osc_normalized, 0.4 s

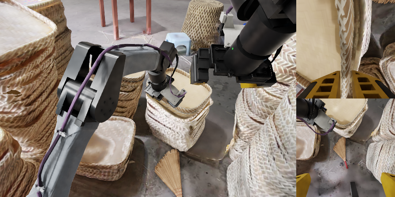R 278 -146 551, 46 2 -89, 3 -100 0, 93. L 492 -28 307, 36 -17 -92, -72 57 -39, 11. Camera -58 0 786, 74 3 -67, 8 -100 4

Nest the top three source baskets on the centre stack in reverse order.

[0.000, 0.000, 0.000, 0.000, 0.000, 0.000, -1.00, -0.001, 0.001, -0.075, 0.017, 0.018, 0.002, 0.87]
